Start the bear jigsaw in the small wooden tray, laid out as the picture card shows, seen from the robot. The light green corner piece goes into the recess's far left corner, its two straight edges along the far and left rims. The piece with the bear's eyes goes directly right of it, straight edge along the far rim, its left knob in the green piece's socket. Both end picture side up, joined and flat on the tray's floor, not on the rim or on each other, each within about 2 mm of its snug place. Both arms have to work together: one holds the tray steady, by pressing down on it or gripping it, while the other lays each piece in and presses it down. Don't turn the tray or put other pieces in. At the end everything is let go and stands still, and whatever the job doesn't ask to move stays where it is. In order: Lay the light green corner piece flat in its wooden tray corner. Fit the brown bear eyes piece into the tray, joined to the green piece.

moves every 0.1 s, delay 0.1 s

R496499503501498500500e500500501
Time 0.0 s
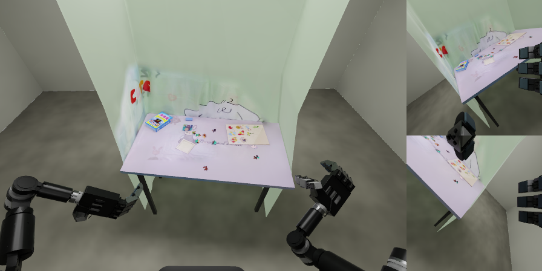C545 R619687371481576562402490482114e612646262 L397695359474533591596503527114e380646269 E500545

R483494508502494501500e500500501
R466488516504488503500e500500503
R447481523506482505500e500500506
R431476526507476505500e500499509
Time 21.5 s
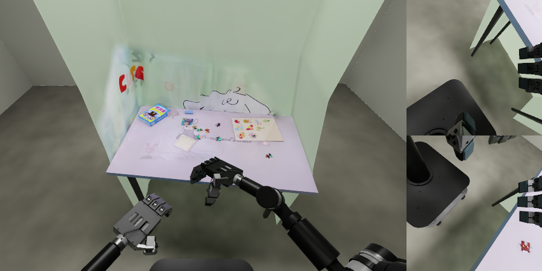C545 R506695353485589457511458410114e594645268 L454702314481597488488510599114e412627207 E500545

R500502497 B520504500
R500503497 B520504500
R500503497 B520504500
R500502497 B520503500
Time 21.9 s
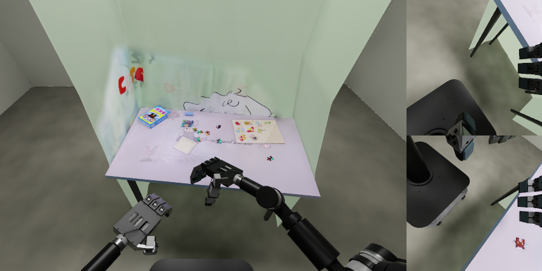C545 R505695354485589456512458410114e594645270 L453702314481597488487510599114e412627206 E500545

R500503497 B520503500
R499503497 B520503500
R499502497 B519503500
R500502497 B519503500
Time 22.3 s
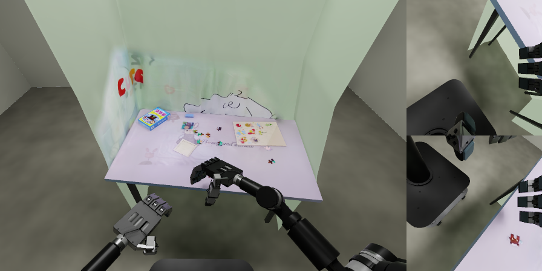C546 R505697352486589456512458410114e595646268 L454703312481597488487510599114e414628204 E500545

R500503497 B519503500
R500503496 B520503500
R500502497 B520503500
R500502497 B520503500
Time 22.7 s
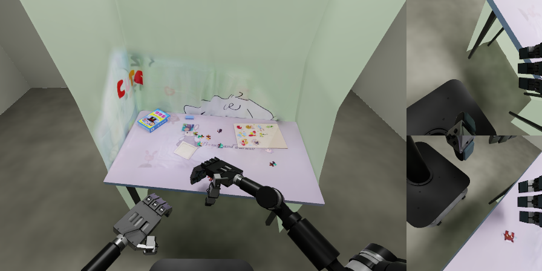C546 R505696351485589456512458410114e594646267 L454703312481597488487510599114e413627204 E500545

R500503497 B520503500
R500503496 B520503500
R499502497 B520503500
R499503497 B520504500
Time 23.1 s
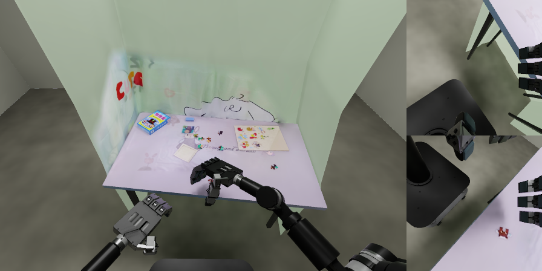C545 R504694355485589456512458410114e593644270 L452701315481597488487510599114e411625207 E500545

R500503497 B520504500
R500502497 B520504500
R500503496 B519503500
R500503497 B519503500
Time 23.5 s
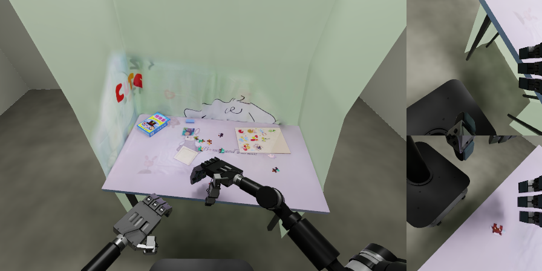C545 R504692354485589456511458410114e593642269 L452699314481597488488510599114e411623207 E500545

R500502497 B519503500
R500502497 B520503500
R500503497 B520503500
R499503497 B520503500
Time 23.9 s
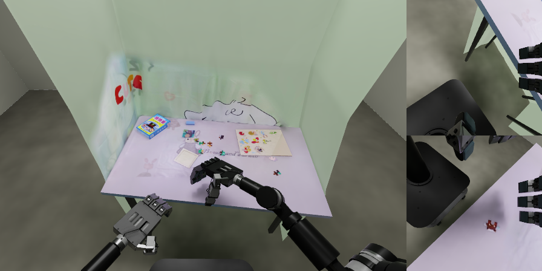C545 R504695355485589456512458410114e593645270 L452702315481597488487510599114e411626208 E500545

R499503497 B520503500
R500503497 B520503500
R500503496 B520503500
R500502496 B520503500
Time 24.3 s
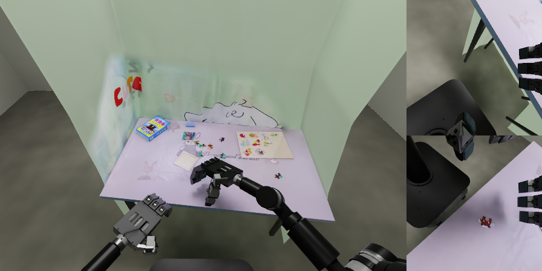C546 R501699354485589456511458410114e589649268 L449706315481597488488510599114e406630208 E500545

R500502497 B520503500
R500503497 B520503500
R500503497 B519504500
R500503497 B519504500
